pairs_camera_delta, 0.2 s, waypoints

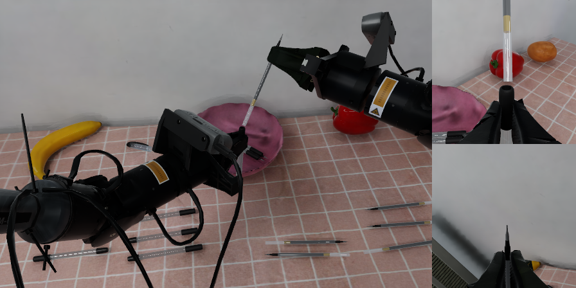R 88 -120 496, -77 -44 47, 52 -1 85, 4. L 32 -4 535, 75 -36 55, 66 45 -61, 8. Camera 557, -7 -70 -71

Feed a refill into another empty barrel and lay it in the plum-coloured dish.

R: position x=+0 y=-6 z=-5 rotation rx=+1.1 ry=-0.5 rz=+0.1 grip=-4 | L: position x=+0 y=-3 z=-3 rotation rx=+0.5 ry=+0.3 rz=-0.2 grip=-8
